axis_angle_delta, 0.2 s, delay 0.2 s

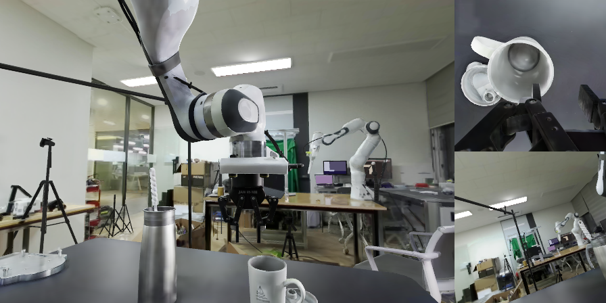R 581 -148 180, -1 0 -100, -35 94 0, 44. Camera 86 -321 333, 91 41 8, 42 -91 0

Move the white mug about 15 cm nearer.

position: -0.5 -0.5 -4.0; rotation: -0.25 -0.97 0.06 0.4; gripper: 4.5
